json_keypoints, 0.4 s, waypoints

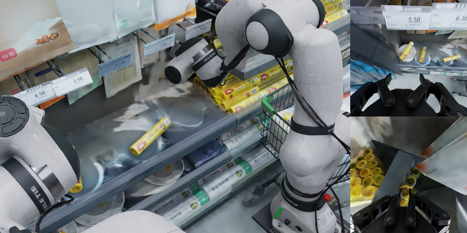R 660 -505 269, 44 -87 -21, 43 0 90, 25. L 353 361 412, 51 1 -86, 2 -100 -1, 89. Camera -264 384 1052, 58 -45 -68, -61 -79 0
{"right": {"points": [607.1, -400.1, 294.1, 650.6, -504.6, 248.4, 669.8, -504.7, 288.9]}, "left": {"points": [291.7, 358.9, 515.0, 353.9, 306.4, 411.5, 351.9, 415.0, 412.2]}}

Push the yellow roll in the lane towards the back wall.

{"right": {"points": [605.9, -410.8, 294.1, 649.8, -514.8, 247.7, 668.9, -515.2, 288.1]}}
